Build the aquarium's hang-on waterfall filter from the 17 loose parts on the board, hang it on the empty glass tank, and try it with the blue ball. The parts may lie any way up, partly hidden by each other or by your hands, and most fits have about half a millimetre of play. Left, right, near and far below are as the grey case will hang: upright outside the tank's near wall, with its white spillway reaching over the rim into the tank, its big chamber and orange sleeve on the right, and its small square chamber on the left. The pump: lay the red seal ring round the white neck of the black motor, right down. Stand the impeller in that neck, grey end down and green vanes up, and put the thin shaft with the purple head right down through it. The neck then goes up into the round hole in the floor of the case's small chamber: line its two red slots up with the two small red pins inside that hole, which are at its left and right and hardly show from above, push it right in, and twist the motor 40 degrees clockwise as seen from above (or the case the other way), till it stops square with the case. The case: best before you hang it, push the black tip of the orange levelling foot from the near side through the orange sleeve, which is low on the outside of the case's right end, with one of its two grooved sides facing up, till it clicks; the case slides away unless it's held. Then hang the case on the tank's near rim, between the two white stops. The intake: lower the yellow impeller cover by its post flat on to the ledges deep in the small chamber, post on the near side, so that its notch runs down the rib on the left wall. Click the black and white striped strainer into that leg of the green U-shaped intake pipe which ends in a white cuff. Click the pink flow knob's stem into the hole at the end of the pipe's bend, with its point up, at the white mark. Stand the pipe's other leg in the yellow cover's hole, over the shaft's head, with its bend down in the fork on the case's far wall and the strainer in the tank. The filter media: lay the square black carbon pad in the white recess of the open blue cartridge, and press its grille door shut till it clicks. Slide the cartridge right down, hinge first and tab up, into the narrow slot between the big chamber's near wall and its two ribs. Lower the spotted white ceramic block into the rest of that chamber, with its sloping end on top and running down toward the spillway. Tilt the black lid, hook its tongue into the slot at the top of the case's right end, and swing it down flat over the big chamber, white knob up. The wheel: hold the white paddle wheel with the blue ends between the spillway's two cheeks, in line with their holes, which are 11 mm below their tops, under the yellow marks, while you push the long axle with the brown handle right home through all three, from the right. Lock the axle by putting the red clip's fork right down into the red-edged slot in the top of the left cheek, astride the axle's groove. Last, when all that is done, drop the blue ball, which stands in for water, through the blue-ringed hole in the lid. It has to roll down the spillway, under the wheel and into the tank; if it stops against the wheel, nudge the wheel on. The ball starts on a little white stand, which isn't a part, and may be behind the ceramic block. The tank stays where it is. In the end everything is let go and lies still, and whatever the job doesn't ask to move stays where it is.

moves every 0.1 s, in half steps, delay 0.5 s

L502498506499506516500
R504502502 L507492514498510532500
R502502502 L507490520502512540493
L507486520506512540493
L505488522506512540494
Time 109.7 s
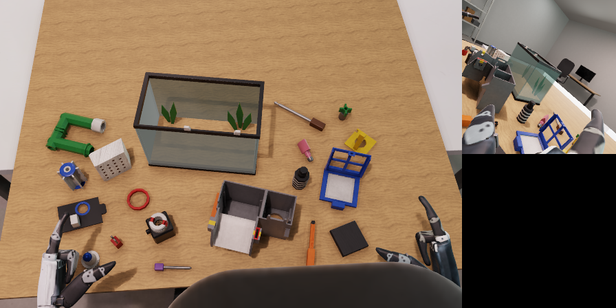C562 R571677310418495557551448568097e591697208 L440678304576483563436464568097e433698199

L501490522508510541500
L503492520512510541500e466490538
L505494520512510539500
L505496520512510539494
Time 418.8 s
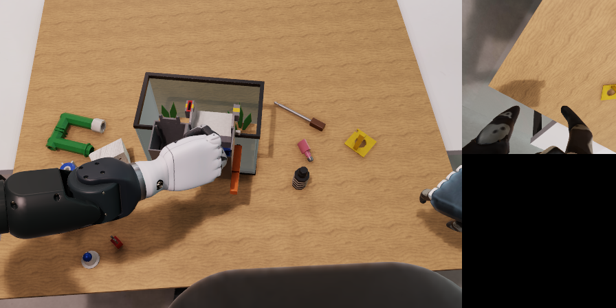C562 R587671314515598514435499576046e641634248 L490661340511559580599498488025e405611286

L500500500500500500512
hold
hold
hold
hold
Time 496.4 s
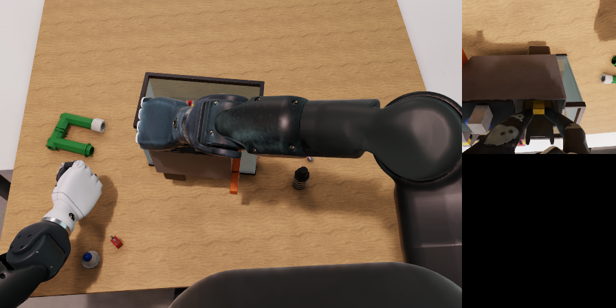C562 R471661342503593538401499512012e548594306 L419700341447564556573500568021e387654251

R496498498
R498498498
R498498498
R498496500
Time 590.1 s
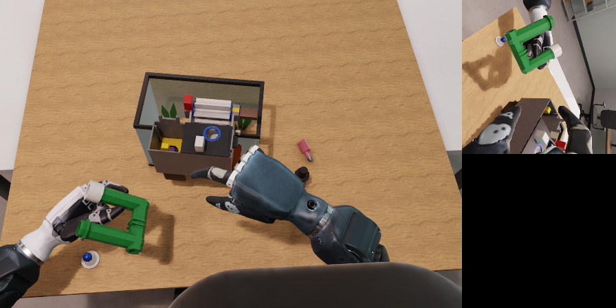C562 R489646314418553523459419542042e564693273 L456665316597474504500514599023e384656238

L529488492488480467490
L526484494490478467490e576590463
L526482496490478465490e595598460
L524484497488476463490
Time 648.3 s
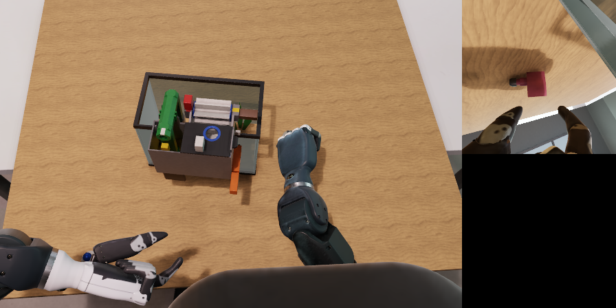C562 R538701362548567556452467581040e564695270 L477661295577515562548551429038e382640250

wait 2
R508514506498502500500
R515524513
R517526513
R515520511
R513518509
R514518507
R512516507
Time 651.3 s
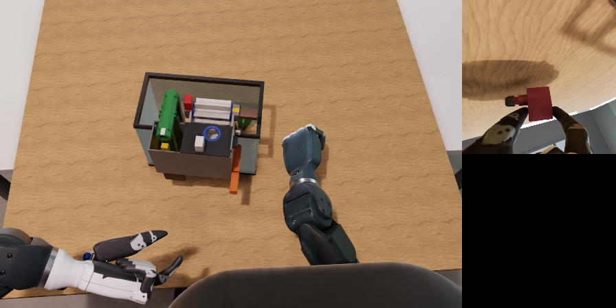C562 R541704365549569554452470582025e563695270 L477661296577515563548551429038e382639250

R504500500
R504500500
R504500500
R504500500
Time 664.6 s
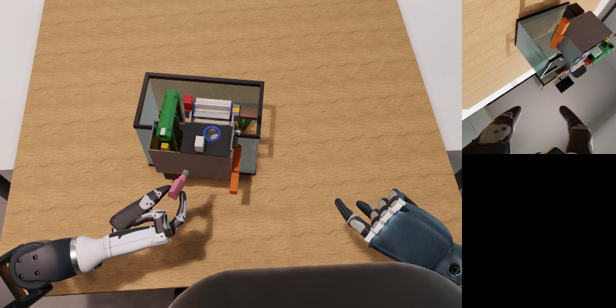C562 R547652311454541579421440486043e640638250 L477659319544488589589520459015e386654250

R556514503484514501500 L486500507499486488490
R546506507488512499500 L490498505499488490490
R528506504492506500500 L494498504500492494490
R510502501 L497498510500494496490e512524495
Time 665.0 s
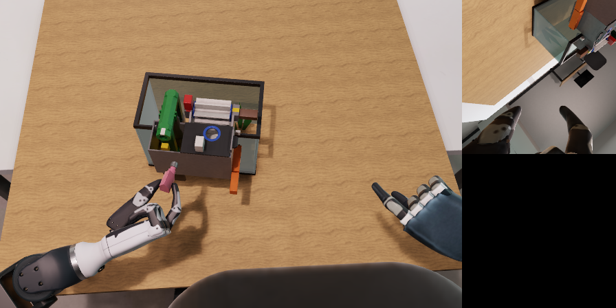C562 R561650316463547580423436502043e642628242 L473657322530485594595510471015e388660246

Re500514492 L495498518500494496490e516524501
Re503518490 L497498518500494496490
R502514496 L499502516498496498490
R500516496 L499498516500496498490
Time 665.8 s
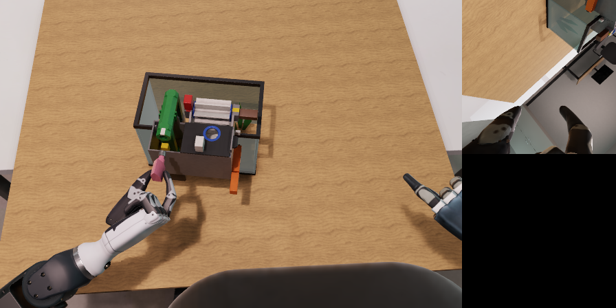C562 R571649317469553579425435515043e643621237 L470657326515484598599500484015e391667244

R500512496 L500496504
R500512496
R498506498
R498504498
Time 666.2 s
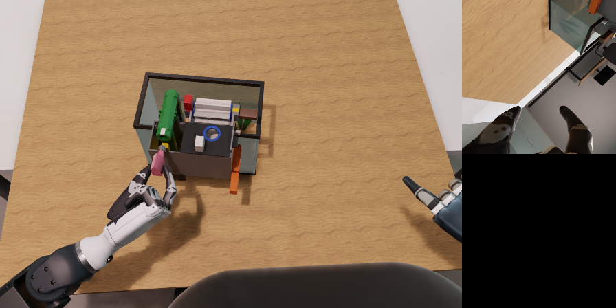C562 R571650317469554578425435515043e643622236 L469657329513485598599498487015e392668245

hold
hold
hold
hold
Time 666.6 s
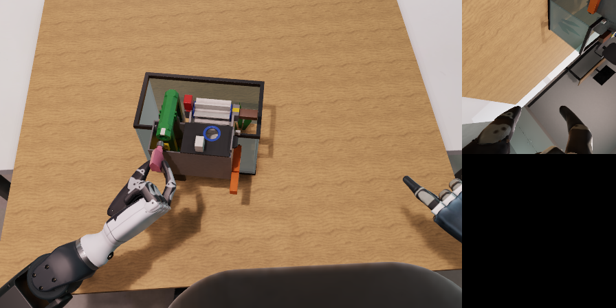C562 R571650317469554578426435516043e643624236 L469656330511484598599497488015e393669246

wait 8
L504502502500502502490
L506504504
L506504508498502502490
L505502510
L504498506
L504498502
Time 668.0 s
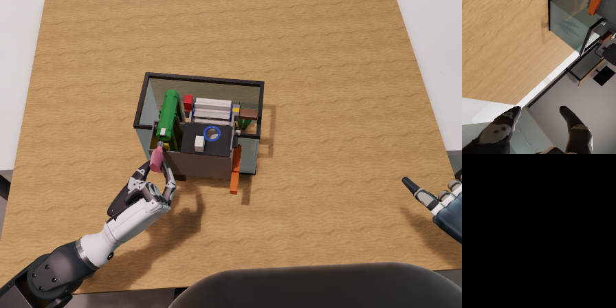C562 R571651317469554578425435515044e643624236 L469657330512484598599497488015e393669246

hold
hold
hold
hold
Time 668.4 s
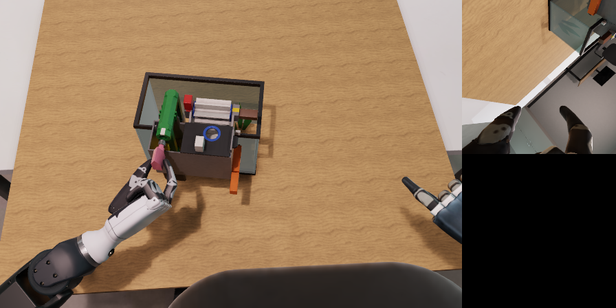C562 R571651317469554578425435515044e643624236 L469657332512485598599498487015e394669247

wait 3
L500498502
L500496502
L500498504
L500498506
L500500508
L500500508
L502498508
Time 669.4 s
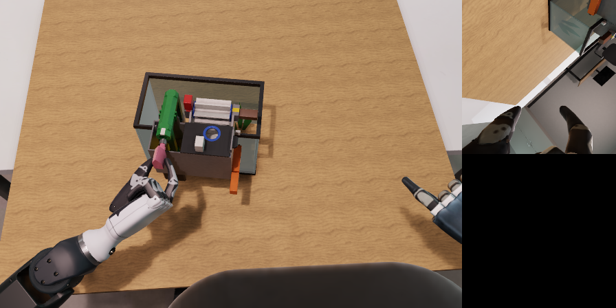C562 R571651317469554578425435515044e643624236 L470657332513485598599498487015e394669247

L500500508
L500500508
L502500508
L501500510
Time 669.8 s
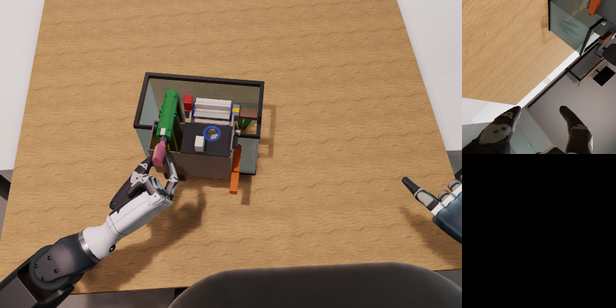C562 R571651317469554578425435515044e643624236 L470657333513485598599498487015e394669248

L501500512
L501500514
L501502514
L501502514
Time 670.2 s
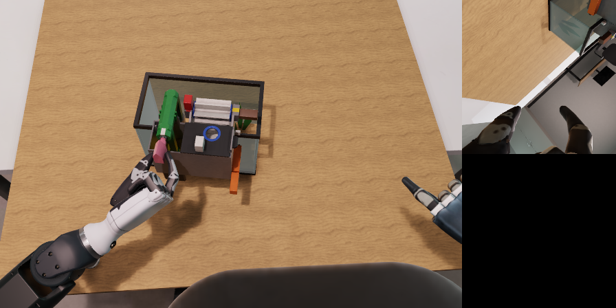C562 R571651317469554578425435515044e643624236 L470657335513485598599498487015e395669249

L501500514
L500500508
L500502504
L500500500
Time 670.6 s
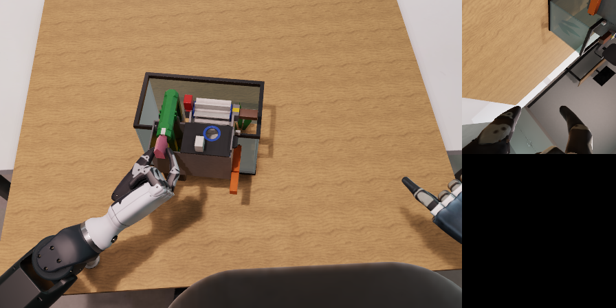C562 R571651317469554578425435515044e643624236 L470657337513485598599498487015e396669251

hold
hold
hold
L498502502
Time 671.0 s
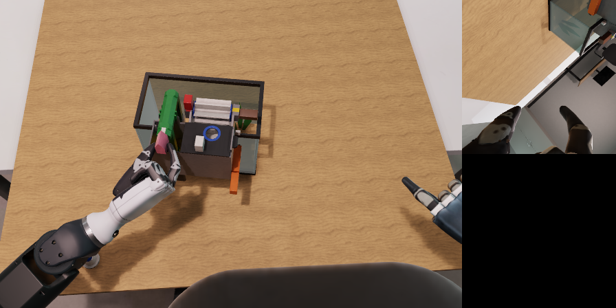C562 R571651317469554578425435515044e643624236 L471656339513485598599498487015e396669253

L498504502
L496504502
L496504502
L496504506
L496502508
L495502510
L495504510e508510500
L497504510e508512500
L500500500500500500490
L500500500
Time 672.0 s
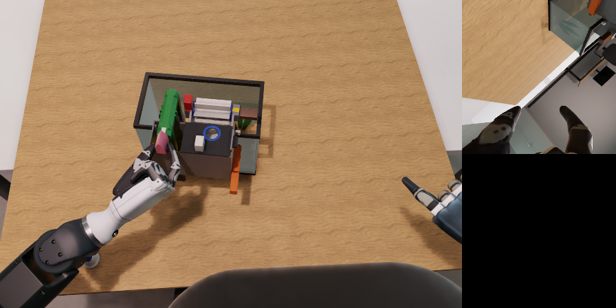C562 R571651317469554578425435515044e643624236 L471656339513485598599498486015e396669253

hold
hold
L496502498
L494502496
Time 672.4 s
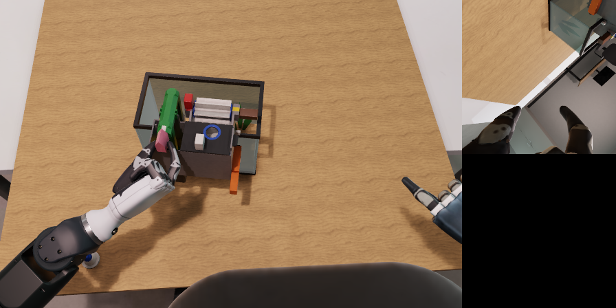C562 R571651317469554578425435515044e643624236 L471656339514484598599498485015e397670253

L494504494
L494502494
L494504494
L494504496
L496504496
L496502496
L496502496
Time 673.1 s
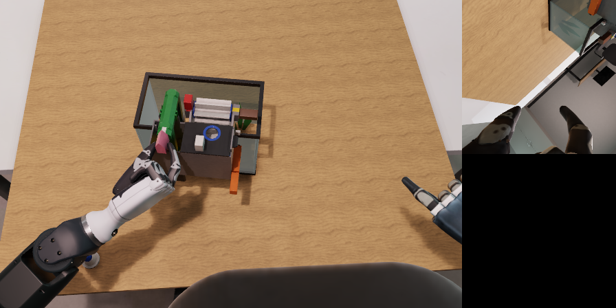C562 R571651317469554578425435515044e643624236 L471656339514485598599498485015e397670252

L496504498
L496504498
L496502498
L496502498
L496502496
L498502498
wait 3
L500502498
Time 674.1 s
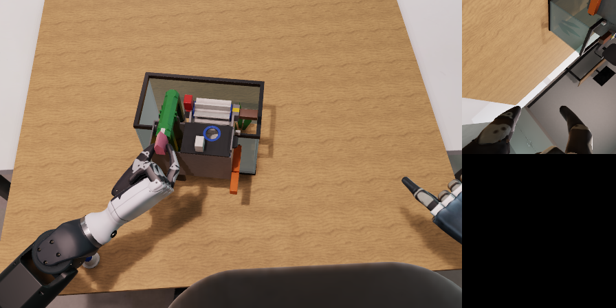C562 R571651317469554578425435515044e643624236 L470656338514485598599497485015e397670252

L502502498
L502502498
hold
hold
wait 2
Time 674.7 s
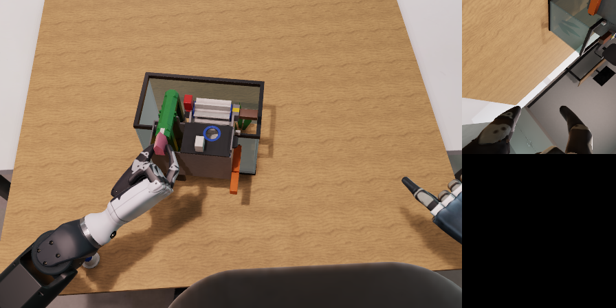C562 R571651317469554578425435515044e643624236 L470656338514484598599498486015e396670251

L500502498
L500502496
L498500496
hold
L498502498
L498500496
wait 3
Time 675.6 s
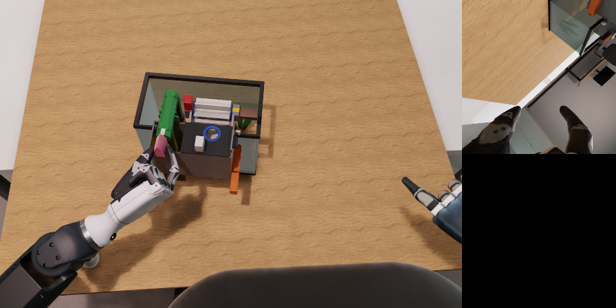C562 R571651317469554578425435515044e643624236 L470657337514484598599498485015e396670251

hold
L500500504
L502500506
L502498508
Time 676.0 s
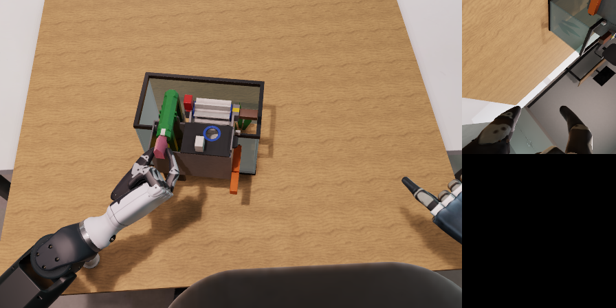C562 R571651317469554578425435515044e643624236 L470657337515484598599498485015e396670250

L502500508
L502500508
L502502508
L502502508
L502502508
L500502508
L500502508
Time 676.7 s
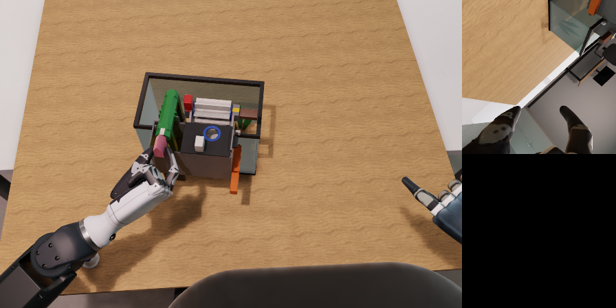C562 R571651317469554578425435515044e643624236 L470657337514484598599498485015e396670251

L500500500
hold
hold
hold
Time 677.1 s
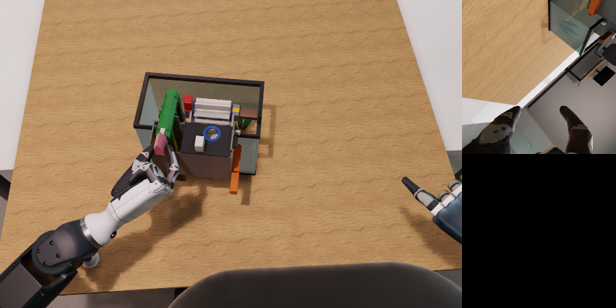C562 R571651317469554578425435515044e643624236 L470657338514484598599498486015e397670251

hold
hold
L500500498
hold
L500500498
L500500500
hold
hold
hold
L500500502
L500500504
L500500504
L500498504
L500500504
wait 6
L500500502500500500525
L500500502500500500525
L500500500500500500516
L502494496502500500505
L502494496
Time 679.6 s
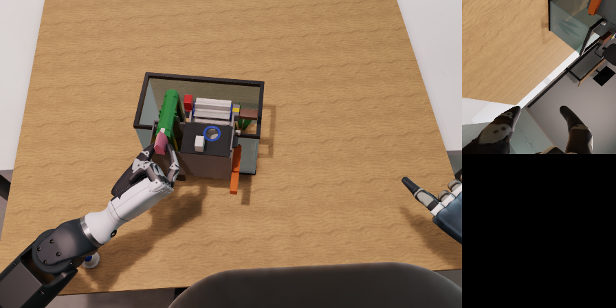C562 R571651317469554578425435515044e643624236 L470657339514484598599498485015e397670252

L502494498
L502494498
L502496496
L502494496
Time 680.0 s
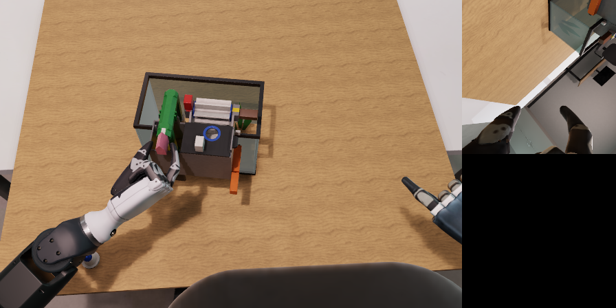C562 R571651317469554578425435515044e643624236 L470657339514485598599499486030e396670252

L502494498
L502494498
L502494496
L504494496
L502494498
L502494496
L502494496
L502494498
L502494498
L502494496
L502494496
L502494498
L502494498
L502494496
L502494496
L502494498
L502494498
L502494498
L502494496
L502494496
L502496498
L500496498
L500496498
L494498470498500500500
L486500441496498500500
L480506433
L467528448486496501500
L456546459476494501500
L452552463474494502500
L452552463474494504500
L450552463474494504500
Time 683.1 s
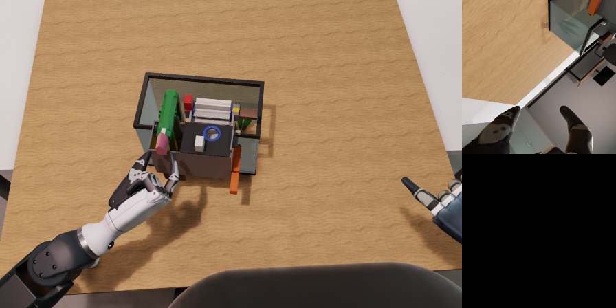C562 R571651317469554578425435515045e643624236 L469657332514486598599498486030e394669247

L450548465474494502500
L452548465474492502500
L452548465476492503500
L454550463474494502500e478452467
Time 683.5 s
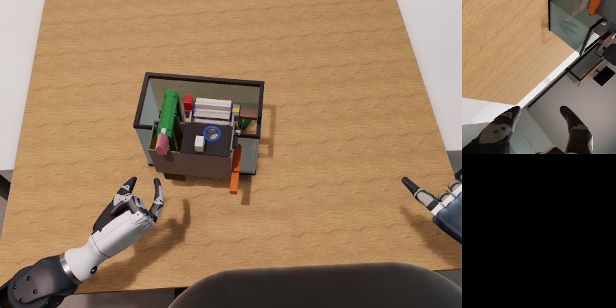C562 R571651317469554578425435515045e643624236 L462665325511501599599497489030e388665237

L454552463474494502500e480452471
L454552463474496504500
L454552461474496502500
L472532474484496503500
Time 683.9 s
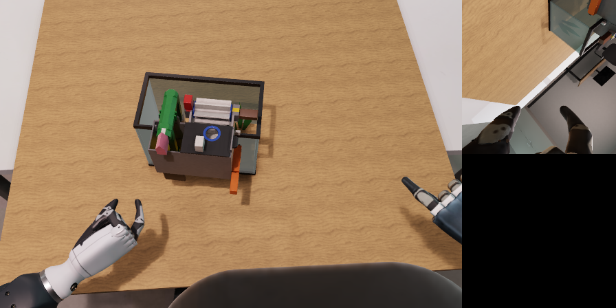C562 R571651317469554578425435515045e643624236 L453675319506519598600496495030e384658229

L472532474484496503500
L466540468478496501500
L460546466476496503500
L471532476484496501500
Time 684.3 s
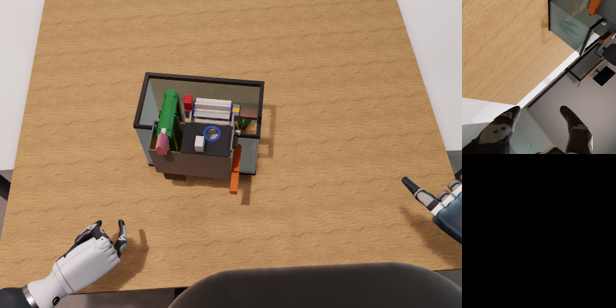C562 R571651317469554578425435515045e643624236 L444685312501536593600497500030e380650224

L479524481486498501500
L481524479486498501500
L481522481488498501500
L485518483490498499500
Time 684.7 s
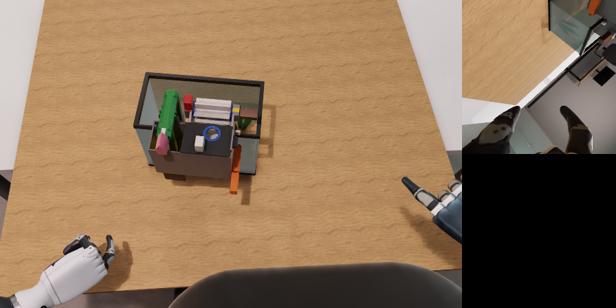C562 R571651317469554578425435515045e643624236 L437693308498549587600498503030e379645221

L489514487492500500500
L491512489492500500500
L493510490494500500500
L493508490494500500500
